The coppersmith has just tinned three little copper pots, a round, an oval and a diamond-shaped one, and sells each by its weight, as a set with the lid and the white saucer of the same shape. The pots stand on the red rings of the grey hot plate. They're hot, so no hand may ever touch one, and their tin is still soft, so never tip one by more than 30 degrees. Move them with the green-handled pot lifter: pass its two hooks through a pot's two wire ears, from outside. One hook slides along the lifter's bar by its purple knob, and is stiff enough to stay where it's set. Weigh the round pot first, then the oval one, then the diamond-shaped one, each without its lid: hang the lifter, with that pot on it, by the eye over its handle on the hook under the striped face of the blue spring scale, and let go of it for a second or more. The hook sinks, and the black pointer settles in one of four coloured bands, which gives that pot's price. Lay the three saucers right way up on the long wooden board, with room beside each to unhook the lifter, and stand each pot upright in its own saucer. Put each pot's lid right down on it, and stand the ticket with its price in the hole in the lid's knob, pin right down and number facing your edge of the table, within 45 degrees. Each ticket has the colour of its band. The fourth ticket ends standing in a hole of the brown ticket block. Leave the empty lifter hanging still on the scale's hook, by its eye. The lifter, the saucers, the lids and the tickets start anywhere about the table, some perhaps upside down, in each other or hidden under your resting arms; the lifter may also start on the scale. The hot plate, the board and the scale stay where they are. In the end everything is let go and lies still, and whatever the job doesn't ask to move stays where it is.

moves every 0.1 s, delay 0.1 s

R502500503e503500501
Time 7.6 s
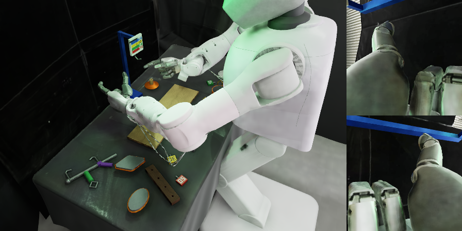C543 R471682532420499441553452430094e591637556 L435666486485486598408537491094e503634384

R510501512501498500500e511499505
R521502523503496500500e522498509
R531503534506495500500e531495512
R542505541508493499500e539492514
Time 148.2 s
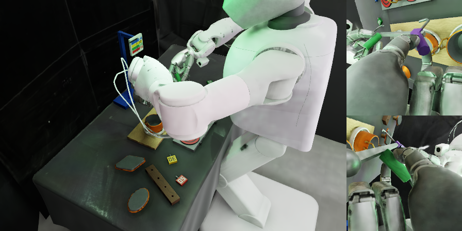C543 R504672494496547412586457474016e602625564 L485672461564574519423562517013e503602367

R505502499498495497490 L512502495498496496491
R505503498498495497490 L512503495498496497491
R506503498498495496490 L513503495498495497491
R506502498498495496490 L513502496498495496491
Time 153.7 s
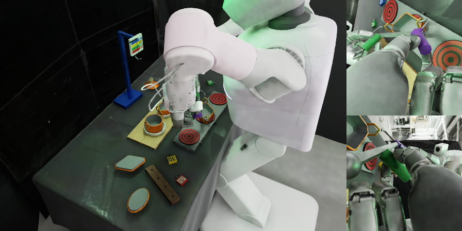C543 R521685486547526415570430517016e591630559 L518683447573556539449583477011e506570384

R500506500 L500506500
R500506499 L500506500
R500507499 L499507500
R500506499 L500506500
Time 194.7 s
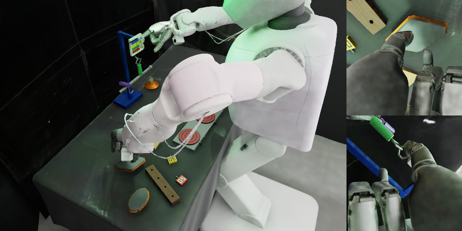C543 R471648521463553424590500457048e592625562 L452695406482597483431500572032e510583362

R485593550516522488500e492524488
R495609557519525486500e492528485
R506598551518521487500e494526485
R509563532512513491500e496518489
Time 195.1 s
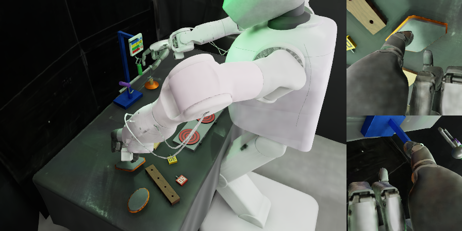C543 R469686543455576452572499431048e589633558 L452695406482597483431500572032e510583362

R504523511504505497500e499507496
R500503501
hold
hold
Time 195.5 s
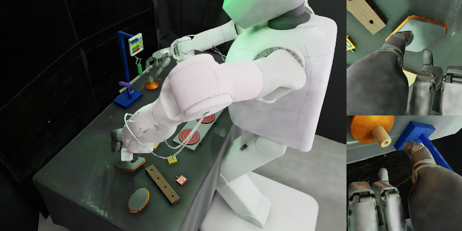C543 R470697548456581461566500425048e588637555 L452695406482597483431500572032e510583362

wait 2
R499504499
R498507499500502500500
R498510497500503500491
R498512497500503500491
R498512497500502500500
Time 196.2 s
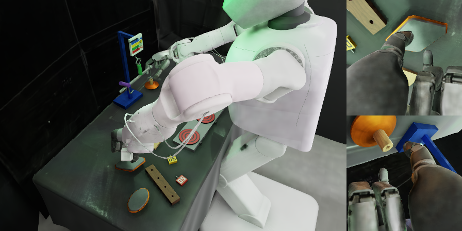C543 R469700547454581462564500423045e587638554 L452695406482597483431500572032e510583362

R497511497500502500500
R497510497
R498510498
R498509498
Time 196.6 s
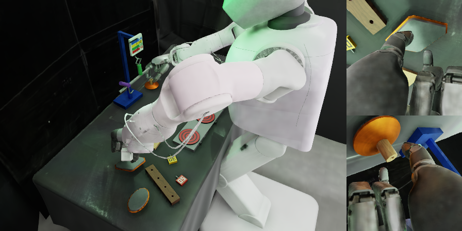C543 R468705546454581463562500421043e585641551 L452695406482597483431500572032e510583362

R498508498
R499504499500500500460
R500501499500500500460
R500500500500500500487
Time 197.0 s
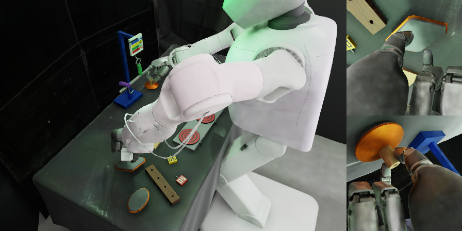C543 R468707546454581463562500421017e584642550 L452695406482597483431500572032e510583362

R500500500501500500486
R500500500501500500486
R500493500
R500487500
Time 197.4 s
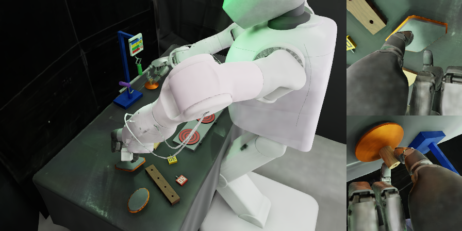C543 R468707546454581464562500422017e584642550 L452695406482597483431500572032e510583362

R503480499500499500490
R508476497
R519474493500496500490
R529474487499494500490
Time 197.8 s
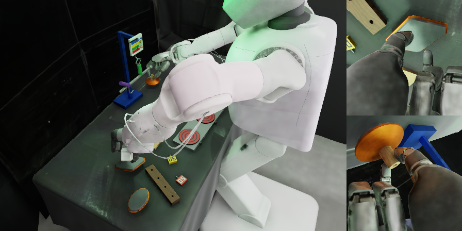C543 R471698543455581462564500423017e589638554 L452695406482597483431500572032e510583362

R533474487499494500490
R534474486500494500490
R534473486500494501490
R534473486500494501490
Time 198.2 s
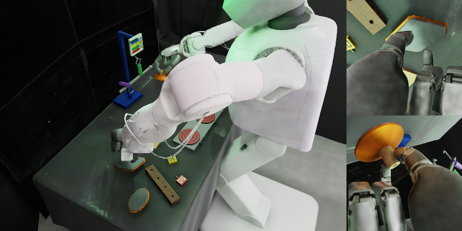C543 R484686536458580457571499430017e602631562 L452695406482597483431500572032e510583362

R534474486500494500490
R534474486499494500490
R528478489499494500490
R523482491500495500490
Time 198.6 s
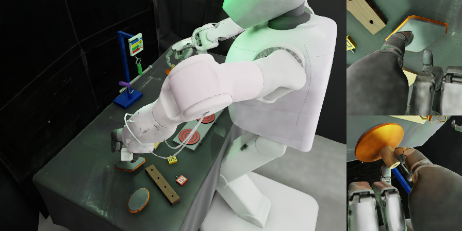C543 R499675529462579452578499437017e614624565 L452695406482597483431500572032e510583362

R512490495
R503497500
hold
hold
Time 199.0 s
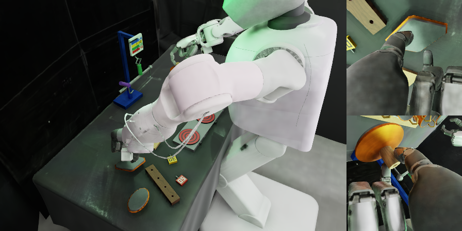C543 R503671527464579450580499440017e618622566 L452695406482597483431500572032e510583362

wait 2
R497501496e496502500
R489504486499499500490e486507499
R480506473498496500490e473512496
R473507459497494500490e461515493
R468509446497493500490e451516488
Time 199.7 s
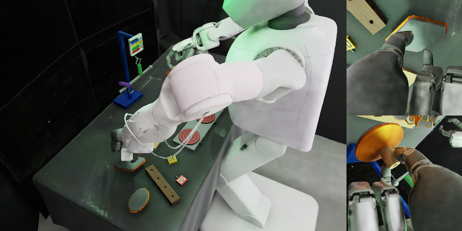C543 R497673519466578447582497443017e609625565 L452695406482597483431500572032e510584362

R466508435498492500490e444515482
R469505427500490500490e441511476
R473503423501489501490e442506472
R477502425502489501490e446502468
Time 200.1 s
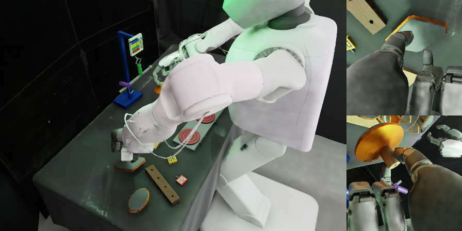C543 R483677491474578443589496454017e587630557 L452695406482597483431500572032e510584362

R483500431504490501490e453499467
R489499440504492501490e462497470
R494499455503494502490e473496476
R497498474502496501490e485497486
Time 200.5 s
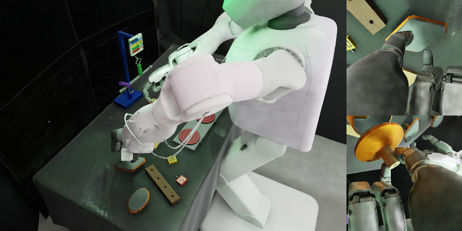C543 R476677464480580444594499466017e568630545 L452695406482597483431500572032e510584362

R498499491e494499494
hold
hold
hold
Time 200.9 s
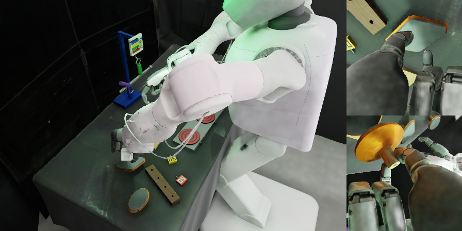C543 R475677460481581444595500468017e565629542 L452695406482597483431500572032e510584362

hold
R500502500
R500503500
R501503500
R500503500
R500503500
R500503500e497494500
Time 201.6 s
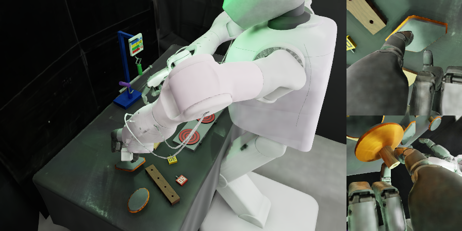C543 R475679460481581444595500468017e565630542 L452695406482597483431500572032e510584362

R500504500e497493500
R499503500500500501490
R500503500
R500503500
